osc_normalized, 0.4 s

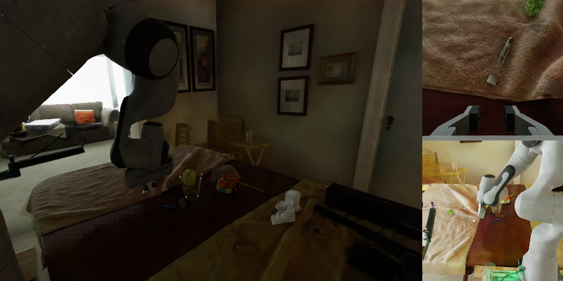R 436 327 63, -3 23 -97, 100 9 -1, 28. Camera 117 -427 480, 64 72 -27, 75 -66 0

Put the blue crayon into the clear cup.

[0.017, -0.137, 0.016, -0.346, -0.077, 0.275, 0.28]
